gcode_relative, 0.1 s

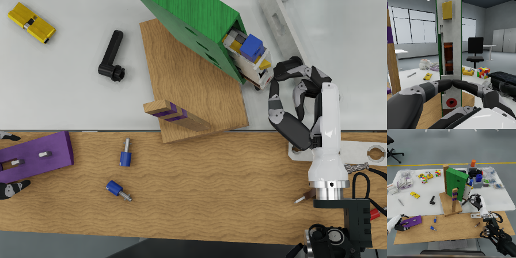R 440 -115 177, 50 85 18, 86 -50 -2, 0, tips -3 126 200, -3 147 204, -13 120 143, -34 125 144, -52 130 146. L 276 345 37, 21 -52 -83, 93 38 0, 77, tips 10 86 207, 12 183 215, 20 119 144, 41 125 145, 59 131 146. Camera 317 -162 859, 6 22 -97, 12 -97 -21

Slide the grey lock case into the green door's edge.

T1 G91 G1 X0.5 Y0.8 Z-2.1
T2 G91 G1 X0.0 Y0.0 Z0.0 A0.0 B0.0 C0.0 S82.3
